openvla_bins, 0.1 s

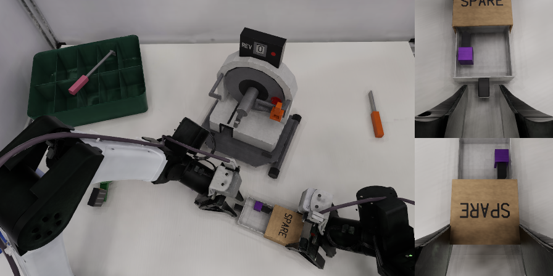R 188 197 661, -74 -1 67, 40 -80 44, 72. L 65 151 693, 84 52 14, -42 80 -43, 34. Camera 703, -5 -50 -86

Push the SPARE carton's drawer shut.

128 128 128 128 128 128 181 131 129 127 129 127 128 102
